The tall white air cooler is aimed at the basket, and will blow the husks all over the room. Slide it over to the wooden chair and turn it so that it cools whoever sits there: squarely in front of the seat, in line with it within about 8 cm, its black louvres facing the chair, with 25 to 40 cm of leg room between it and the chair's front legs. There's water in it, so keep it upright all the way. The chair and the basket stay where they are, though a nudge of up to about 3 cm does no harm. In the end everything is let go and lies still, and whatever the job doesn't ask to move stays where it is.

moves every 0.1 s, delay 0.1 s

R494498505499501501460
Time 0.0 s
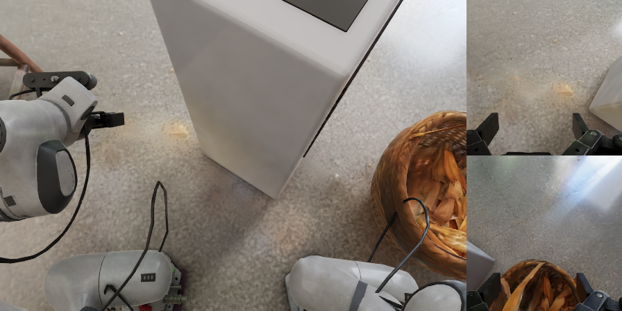C572 R649600319501586550600499498088e570602219 L420675326502588547600497501088e436627176

R488496509498501503460
R472496520495503506460 L501500500500501500460
R458495530493504509460 L502499500500501499460
R442502540490506513460 L508497500501505497460
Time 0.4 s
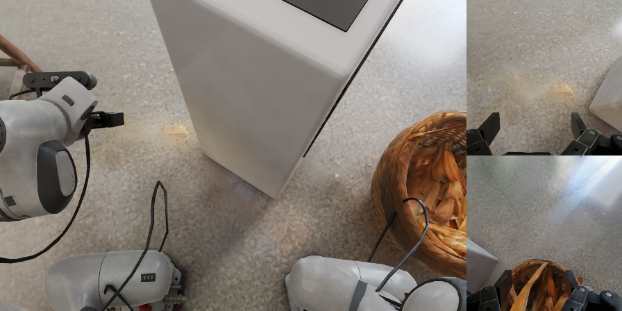C572 R645600321499588548600502497062e569602221 L420675326502588547600497501081e436627176

R433510546488508516460 L513494501501508495460
R430523546486509518460 L525491500502515491460
R431532544485510519462 L535487500503520488460
R433541540484510520472 L544486497504525485460
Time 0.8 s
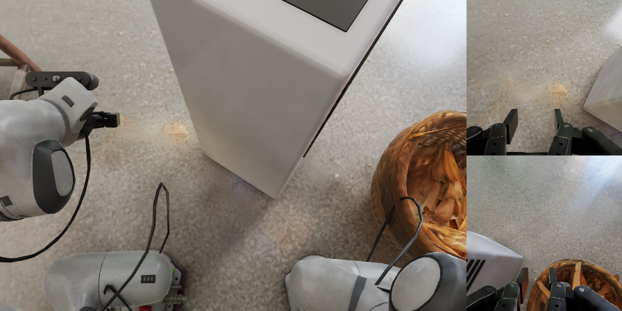C572 R625604334488592538598517490024e569601228 L423675327509587548600493493043e432628176

R434546536484511520481 L550486494504528483461
R435552533483511521491 L553488491504530482471
R434554531483511522500 L554490489504530482480
R434556530483511524500 L554491487504531482489
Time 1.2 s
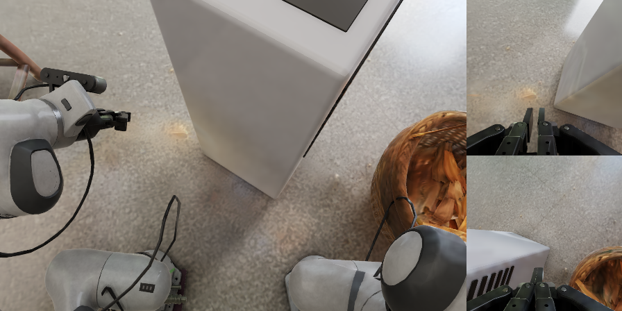C572 R605619347473593524592532477000e568600237 L437673326535582545592479468005e418630176

R435556529482512525500 L553492485504531482500
R436555528481513525500 L553493484505531482500
R437554528480513525500 L553493484505530482500
R439550528480513525500 L553493484505530482500
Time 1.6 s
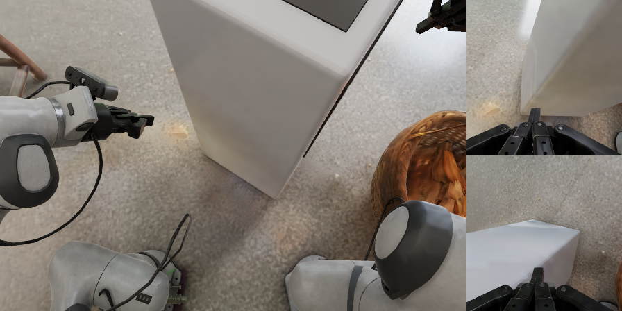C572 R586636356453588511579547460000e568601245 L452672323560572534574467441000e403632181

R440547528480513525500 L552493483504530482500
R447539525482512523500 L548492484504528484500
R453533522483511521500 L542491486503525485500
R465522516487509516500 L531491490502520488500
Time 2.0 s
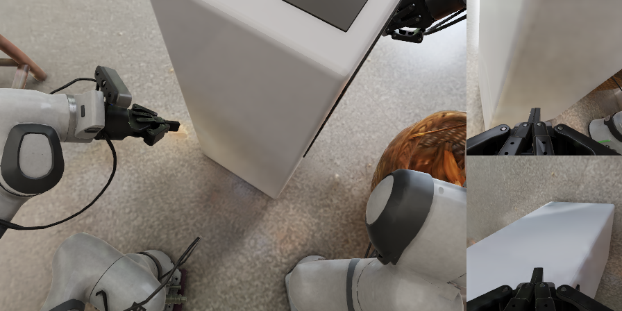C572 R569652365434575501561554442000e568603256 L468671319578560517548460422000e388633189

R473513511490507513500 L522491494502515491500
R483503505493505508500 L511493498501510495500
R489496500496503505500 L504494500500506497500
R493493497497502503500 L500495500500503498500
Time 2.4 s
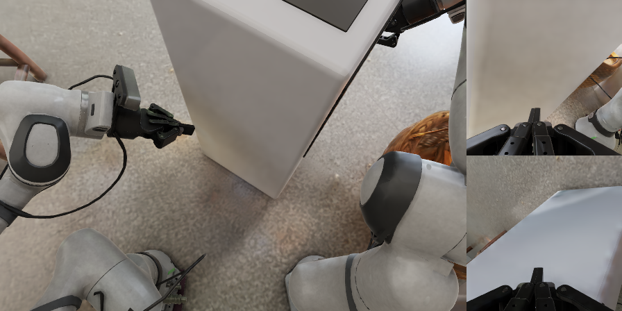C572 R562659369426568498552555434000e567605262 L475670316585553507533458415000e381634197

R494492497498502503500 L499496501
R494492497498502503500 L499497500e504493502
R495492497499502503500 L499497500
R496493497 L498498501
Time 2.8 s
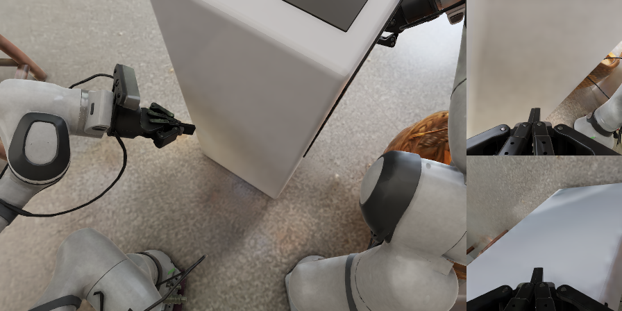C572 R561658370425566498550554433000e567605262 L475669316586551506531458415000e381634197

R498495497 L498500502
R499496497 L498501501
R499498497
R500500498
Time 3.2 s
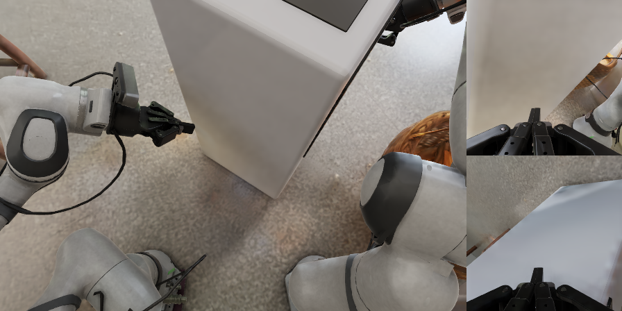C572 R560656369424566498549555432000e567605261 L475668317586551505530458415000e381632198

R500502499
hold
hold
hold
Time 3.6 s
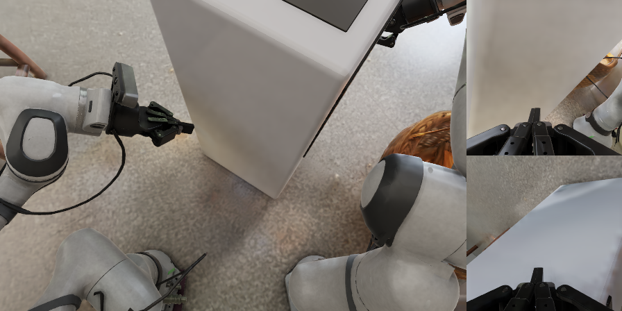C572 R560657368424565498549555432000e567604260 L475669317586551505530457415000e382632198

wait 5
R500500493 L503499507
R499500485 L505499515
R499500473500499499500 L506500526
R500501463 L507500538
R504502456497497497500 L503501546501499501500
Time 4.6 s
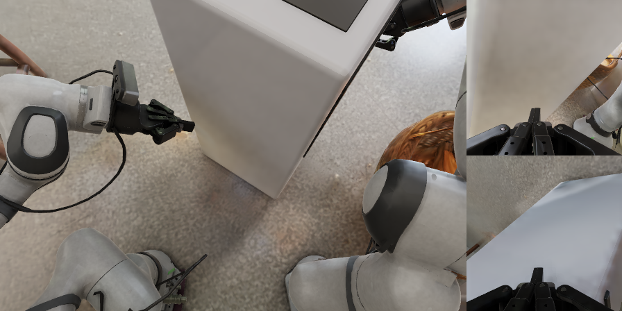C572 R560656365423564498548555432000e567604257 L475668319586551505530458415000e382630200

R508503453495496497500 L498502551502498501500
R508504448493495497500 L496503556503497502500
R507504443491494497500 L495503560503497502500
R503504437489493498500 L499502564504497502500
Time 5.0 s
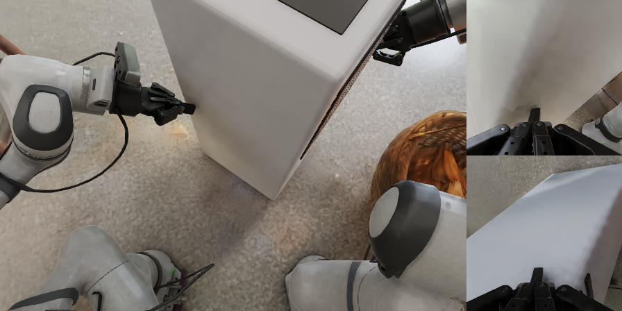C572 R562656354424565495549552431000e568602250 L475668330586551507531459414000e381625211

R499502434488492499500 L503502567504497502500
R494501434487493499500 L509503567504497502500
R491501435487494499500 L514503567504498502500
R485501437487495500500 L518503563504498501500
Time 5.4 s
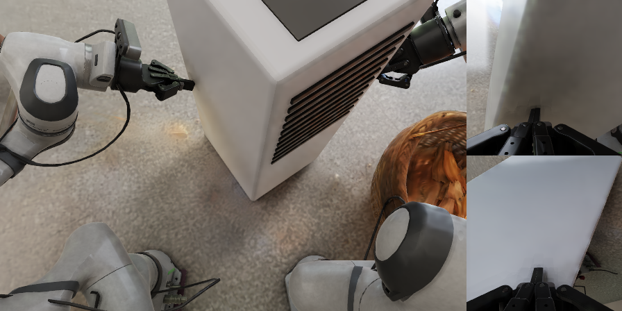C572 R563656339425564485554546429000e568601242 L474668346586550511533462413000e383619224

R480500439488496500500 L520503560504499501500
R468500445488496500500 L512503552504499501500
R458500450487496500500 L503503545504500501500
R446500458487497501500 L482502537504498500500
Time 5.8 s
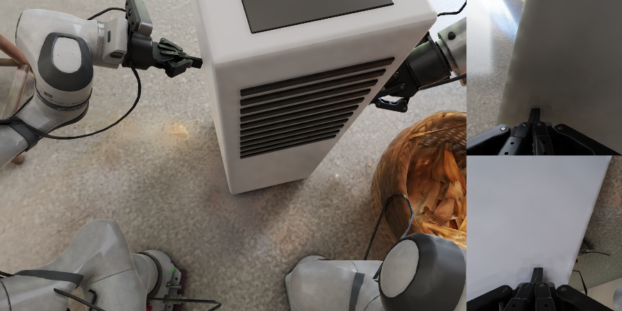C572 R558656324424560476555540427000e568600234 L478668360586550513533465412000e386615237

R437500464487497502500 L464502531504497499500
R429499471487499504500 L442501524504496498500
R425499476487500505500 L427501519503496498500
R424499482488503505500 L417501514503497498500
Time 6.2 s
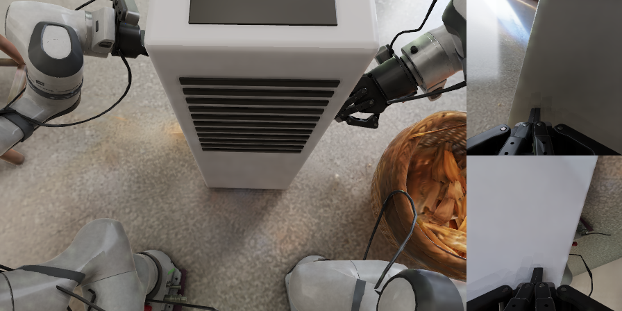C572 R540656314422553466556534424000e566600226 L468668369586548518536469412000e386615241

R424500487489504506500 L412501510503498499500
R424500491489506506500 L412502507503498499500
R425500494489507507500 L413502505502498499500
R425500497490508508500 L415503503502499499500
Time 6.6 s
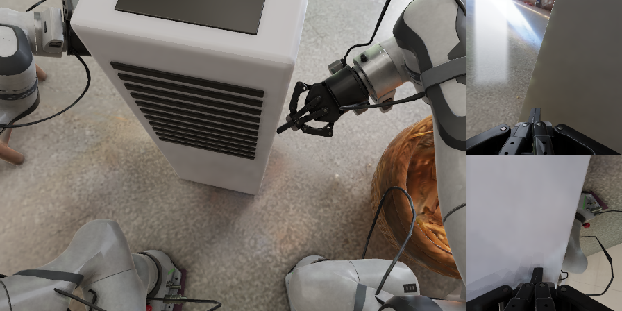C572 R518656310418543462552529420000e565601222 L441668372586546523539471413000e381619237

R426500500490509509500 L415504502502499499500e473526498
R426500503490510509500 L415506500502499499500
R427500506490511510500 L415506499502499499500
R427499509490512511500 L416508496501499499500
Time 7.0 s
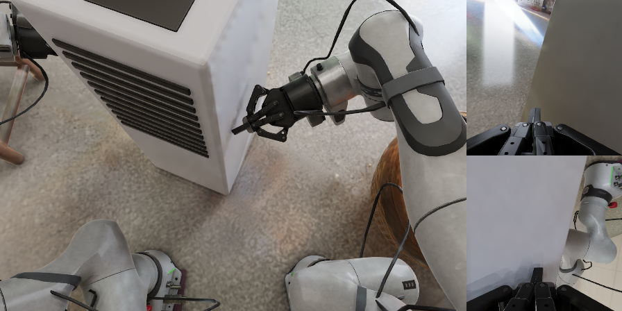C572 R495656310411529465543527414000e564601221 L415668372586544527542473413000e376624234

R427499512490513511500 L416509494501499499500
R428499515491514512500 L421511491501499499500e474532501
R429499518491514513500 L425513488502499499500e474533500
R431500522491515514500 L436516483502498499500
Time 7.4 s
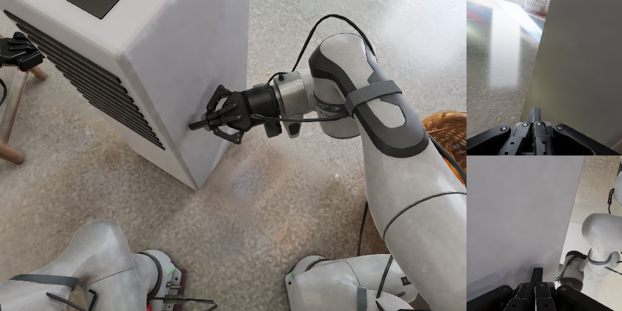C572 R473655312404513475527523407000e563601221 L389668367585542531544474414000e370630232

R433501525492515514500 L445519478
R443503525494513512500 L463523470501498499500
R453503523496510510500 L478525465501498499500
R473504520498507506500 L496526465
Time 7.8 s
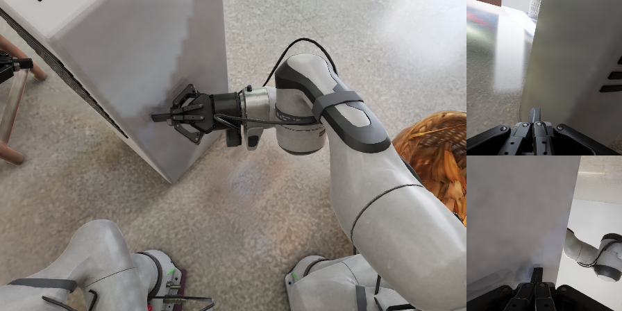C572 R455654317401497490510516402000e561600225 L372671360585538535546476415000e367636227

R488503518500505503500 L510527465500499500500e504507461
R510503520502504501500 L521524471e506505463
R527503523502504500500 L525522476
R550505532503506499500 L525520483500498502500
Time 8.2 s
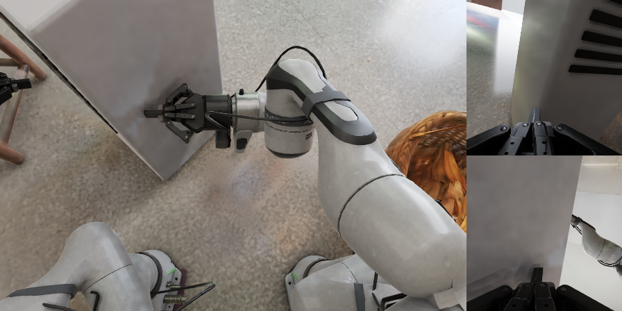C572 R452656321400493496503514401000e560600228 L373676349586536536546476415000e368637217

R567509535503506498500 L524520487500498502500
R577510538504505498500 L522519489500498502500
R580510540504504498500 L520518491500498502500
R576511545503503498500 L519517492
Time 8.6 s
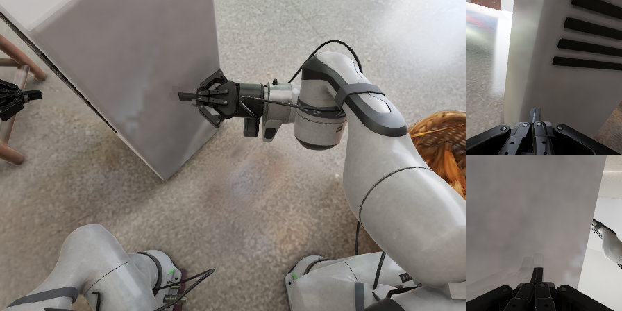C572 R472658333400495505494515401000e561600229 L379678343586536537546476415000e371636210

R571513552503503497500 L518516492
R563515562503503497500 L518515493
R557517570503502496500 L518514493501498502500
R542519578503502496500 L518514493
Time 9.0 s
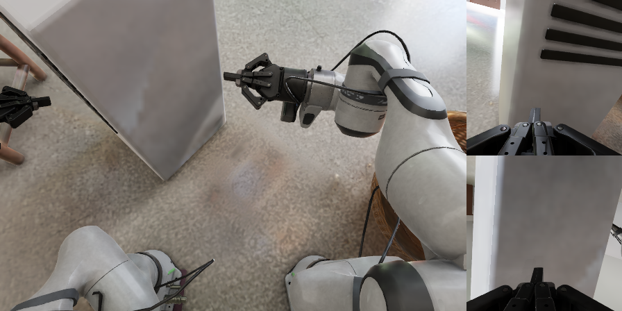C572 R495661348401496515485516403000e562600236 L384681340586536537547476415000e373636206

R529521583503502496500 L519514493
R503522582503502495500 L517513494
R483521581504502496500 L516512495
R463518573504503497500 L515511496500498501500
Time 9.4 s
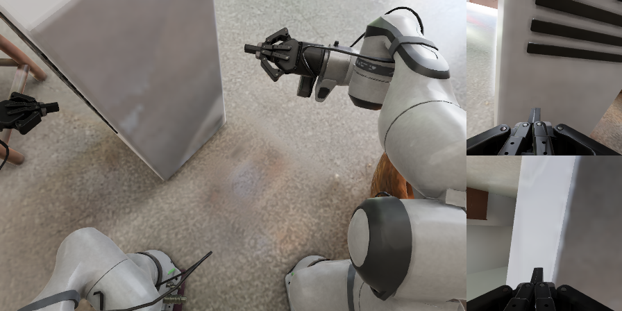C572 R504665370402499522478518404000e561602253 L388683337586536537547477415000e376636202

R448516564503502497500 L514511497
R449513547503501497500 L510509499
R458509535503501497500 L507508501e499509491
R475505524502501498500 L504506503e498509493
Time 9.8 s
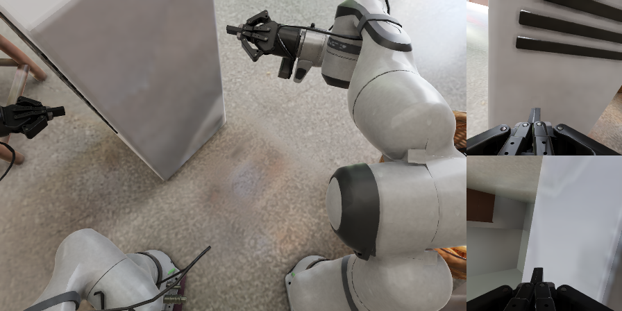C572 R492670385403501525476519405000e557606265 L391684335586536537547477415000e377636200

R489502517 L503506503
R496501512 L502506503
R498501510 L502507503
R497501509 L502506502
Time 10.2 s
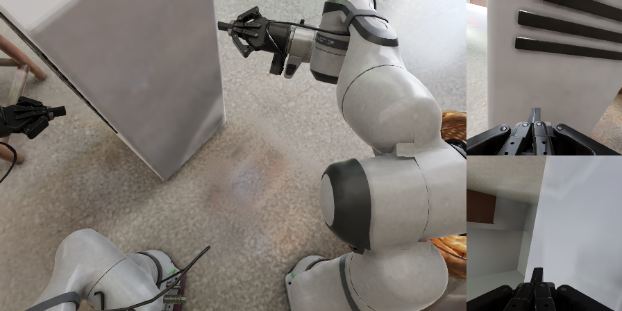C572 R488670388403502526475520405000e555607268 L392684336585536538547478415000e377637199

R497501508 L502504501
R497502505 L501502501
R498502503
hold
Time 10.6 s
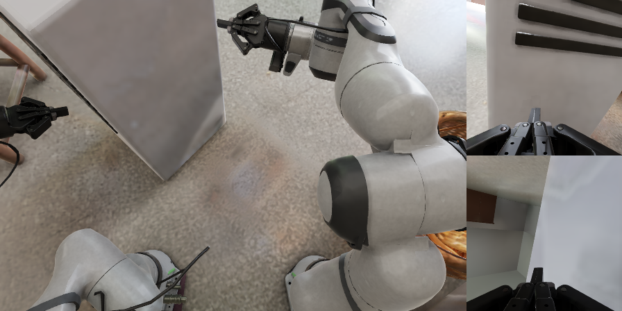C572 R487670390403502526475521405000e555607269 L392686336585536539548478415000e376638198

hold
R501499499
R501498499
R501498498
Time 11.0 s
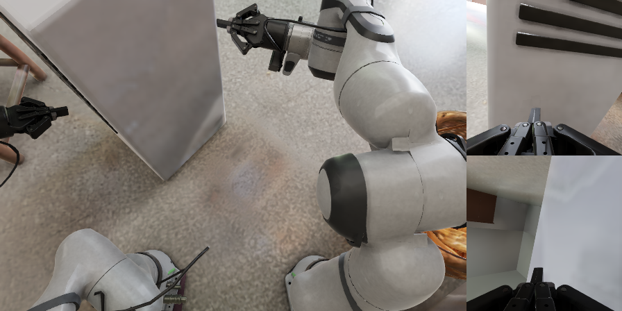C572 R487671390403502526475521405000e555608270 L392686336585536539549477416000e376638198

R500498498
R500499498
R500499498
R500499498
R500499498
R496499491 L502500504
R492499483 L506500508
R487499466 L511500518
R484499450 L516501527
R490499446 L516501531
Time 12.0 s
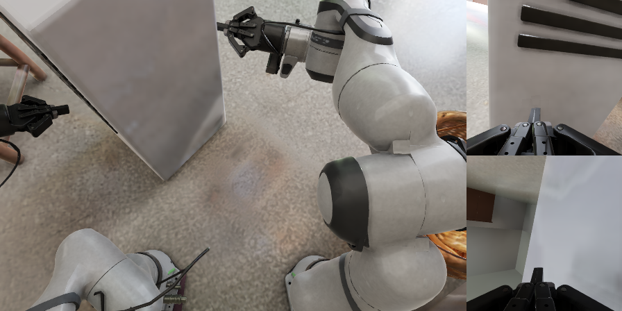C572 R484671387403501525476521405000e555607267 L393686338584537539549478416000e376638199

R496498447 L514500531500500499500
R505498450500499499500 L507500537501498499500
R512498453500498500500 L501500543501497499500
R512499450500496500500 L498500550502496499500
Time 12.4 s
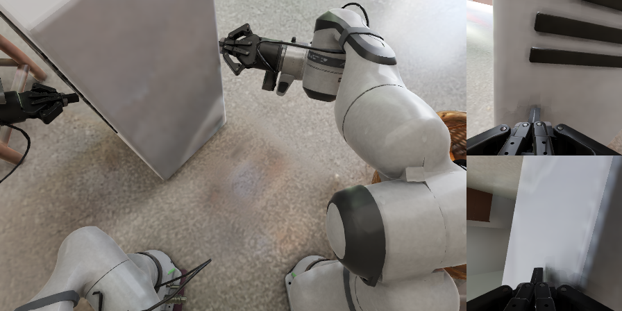C572 R483670374403501524476521405000e556603258 L397686347583538540550479416000e372638205

R510500443500493500500 L501500557502496499500
R503499435500490501500 L504500560502497499500
R497498430500488501500 L506500560501497499500
R489498428501487501500 L508500556501497500500
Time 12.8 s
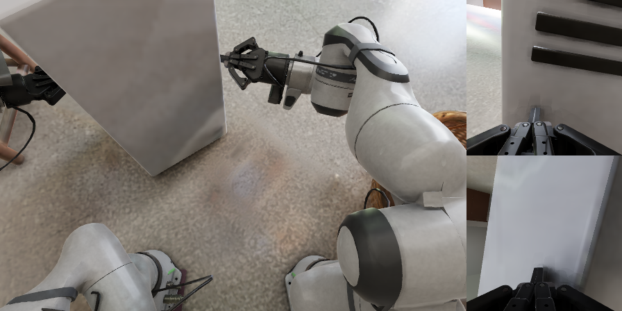C572 R486671363402501522479521405000e558601250 L397686361581537545554483417000e368639215

R482497429501486501500 L510500553e489502545
R474497432501486501500 L511500549501498500500e491502542
R468497435500486501500 L512501546
R467497444500487501500 L511502538501499499500
